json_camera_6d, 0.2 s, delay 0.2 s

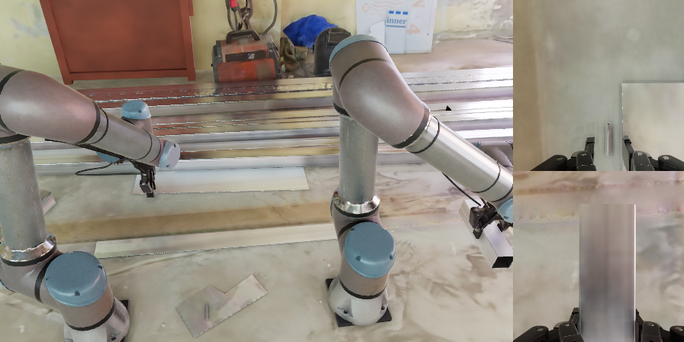R 630 170 1194, -1 77 64, 100 -3 4, 52. L -343 63 1427, 0 76 65, -3 -65 76, 32. Camera 1000, 0 -77 -64
{"right": {"position": [0.630, 0.170, 1.194], "rotation": [-0.046, -0.643, 0.765, 0.999, -0.025, 0.040], "gripper": 0.052}, "left": {"position": [-0.343, 0.063, 1.427], "rotation": [-0.999, 0.020, -0.027, -0.034, -0.646, 0.762], "gripper": 0.032}}

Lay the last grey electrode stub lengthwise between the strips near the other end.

{"right": {"position": [0.630, 0.170, 1.194], "rotation": [-0.045, -0.643, 0.765, 0.999, -0.024, 0.039], "gripper": 0.011}, "left": {"position": [-0.252, 0.088, 1.382], "rotation": [-0.983, -0.120, 0.138, 0.183, -0.632, 0.753], "gripper": 0.032}}
